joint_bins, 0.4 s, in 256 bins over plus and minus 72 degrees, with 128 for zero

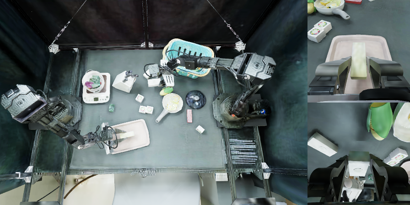R joints -30 7 25 29 38 -60, 154 -66 83, -8 46 -89, -98 -18 0, 37. L joints -48 12 53 -77 -54 29, -135 115 59, 21 -87 -46, -97 -24 0, 24. Camera -271 -30 1015, 31 -1 -95, -1 -100 0

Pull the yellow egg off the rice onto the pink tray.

128 128 128 128 128 128 0 128 128 128 128 128 128 0
